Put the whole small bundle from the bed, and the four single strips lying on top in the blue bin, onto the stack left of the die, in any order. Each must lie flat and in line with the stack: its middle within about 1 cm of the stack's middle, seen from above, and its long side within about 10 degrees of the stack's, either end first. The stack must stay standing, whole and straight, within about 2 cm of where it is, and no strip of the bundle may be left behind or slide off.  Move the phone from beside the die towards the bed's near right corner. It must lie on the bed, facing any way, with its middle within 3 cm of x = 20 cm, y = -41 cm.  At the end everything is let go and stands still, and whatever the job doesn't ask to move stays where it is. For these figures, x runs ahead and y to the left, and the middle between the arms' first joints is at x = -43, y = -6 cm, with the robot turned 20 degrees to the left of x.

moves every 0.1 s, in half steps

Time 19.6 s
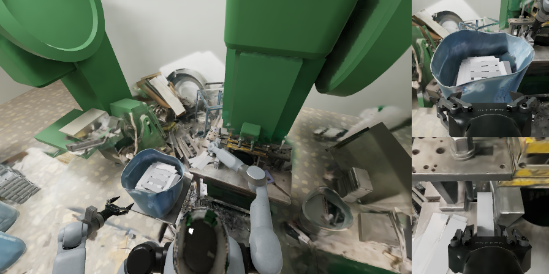C548 R525788456517588545593501463049e566702351 L381742346531559575592502461102e384706204

R501504497
R501504497
R498490496
R497478493
R504458465
R512444438
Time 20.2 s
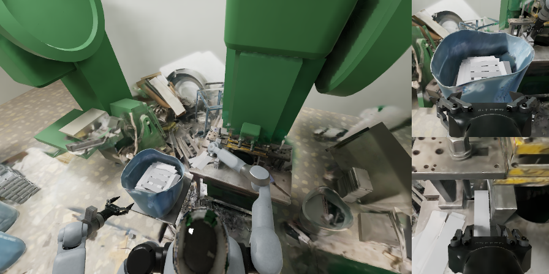C548 R527783451518588544593500462049e571700350 L381742346531559575592502461102e384706204

R516434427
R513428426
R505452458
R497480488
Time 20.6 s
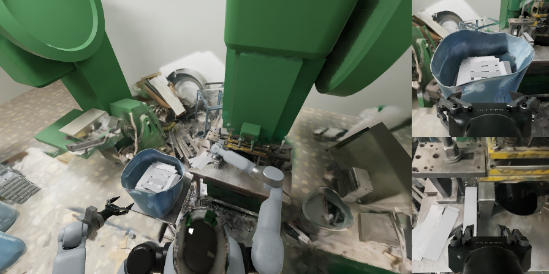C548 R530773440517588544593500463049e584695347 L381742346531559575592502461102e384706204

R497498499
R499498498
hold
hold
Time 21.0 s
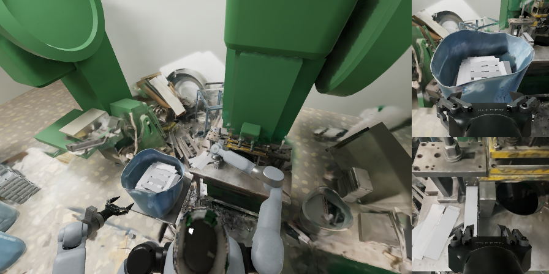C548 R529773440517588544593500464049e584695347 L381742346531559575592502461102e384706204

hold
hold
R496500491500498500534
R491500480500496500534
R487500456502490499525
